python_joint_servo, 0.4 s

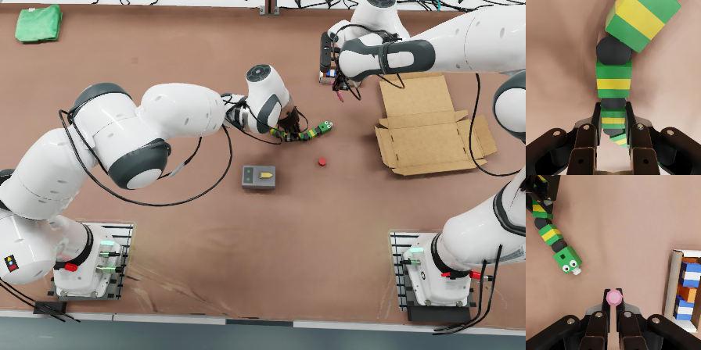R joints 6 19 22 -119 -2 140 -59, 526 -237 141, -1 10 -99, 100 -4 -1, 8. L joints -61 50 7 -89 -42 151 -107, 406 -118 23, -4 -37 -93, 99 -11 0, 25. Camera -142 -15 1094, 35 1 -94, 2 -100 -1
right.servo_j([0.110, 0.337, 0.376, -2.074, -0.042, 2.446, -1.033])
right.gripper.move(0.008)
left.servo_j([-1.058, 0.874, 0.114, -1.558, -0.736, 2.636, -1.870])
left.gripper.move(0.025)

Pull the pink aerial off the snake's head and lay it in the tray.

right.servo_j([0.333, 0.631, 0.219, -1.596, -0.361, 2.050, -0.798])
right.gripper.move(0.000)
left.servo_j([-1.058, 0.874, 0.114, -1.559, -0.736, 2.636, -1.868])
left.gripper.move(0.000)
